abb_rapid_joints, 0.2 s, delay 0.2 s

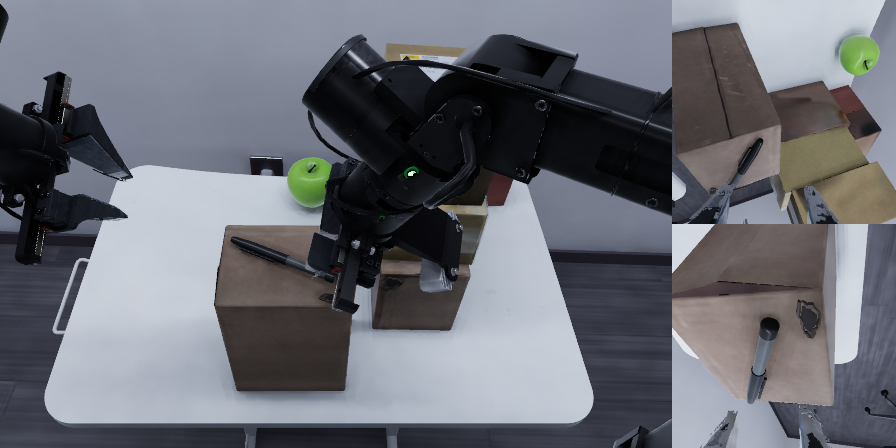R joints 57 85 82 -60 1 156, 205 -8 281, 24 38 -90, -96 21 -16, 32. L joints -11 66 72 -68 22 -101, 246 190 310, 32 -47 -83, 93 1 36, 34. Camera -120 -4 698, 65 -3 -76, -2 -100 2
T_ROB_R: MoveAbsJ [57.2,85.0,82.5,-60.2,1.2,156.1], vmax, fine, tool0;
T_ROB_R: g_MoveTo 31.6;
T_ROB_L: MoveAbsJ [-11.3,66.4,72.4,-68.3,22.2,-101.1], vmax, fine, tool0;
T_ROB_L: g_MoveTo 34.2;

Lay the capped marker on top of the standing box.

T_ROB_R: MoveAbsJ [59.1,82.4,85.0,-64.7,4.7,144.2], vmax, fine, tool0;
T_ROB_R: g_MoveTo 32.7;
T_ROB_L: MoveAbsJ [-11.5,66.4,72.5,-68.0,22.9,-101.0], vmax, fine, tool0;
T_ROB_L: g_MoveTo 34.3;
